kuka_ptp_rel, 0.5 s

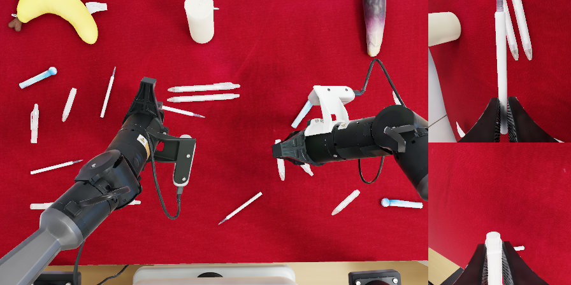R joints 9 101 -55 43 54 -23, 277 -125 132, -7 59 -80, 9 -80 -59, 10. L joints -37 102 -56 40 23 33, 355 96 129, 54 -13 -83, -81 20 -55, 5. Camera 257 -10 853, 5 0 -100, -2 -100 -1

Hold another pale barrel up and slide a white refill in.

R: PTP_REL {A1 -1.02, A2 -1.64, A3 1.17, A4 6.79, A5 0.30, A6 -14.37}
R: GRIP(0.0)
L: PTP_REL {A1 2.76, A2 3.07, A3 -0.54, A4 3.39, A5 -18.92, A6 12.10}
L: GRIP(0.0)
